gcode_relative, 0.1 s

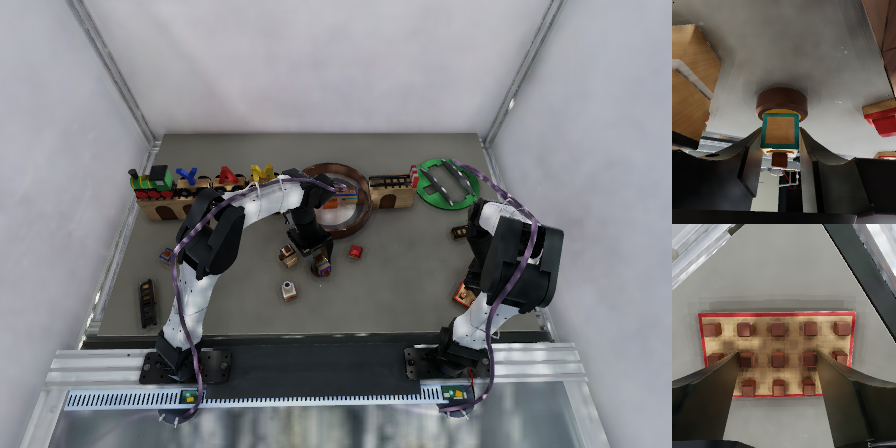R 187 -440 35, -37 -49 -79, -80 60 1, 78. L 253 -3 40, -23 -14 -96, 52 -85 0, 32. Camera -184 -23 902, 54 -2 -84, -2 -100 2

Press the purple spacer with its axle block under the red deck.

T1 G91 G1 X0.0 Y0.0 Z0.0 A0.0 B0.0 C0.0 S37.0
T2 G91 G1 X0.2 Y0.2 Z-0.4 A0.0 B0.0 C0.0 S0.0
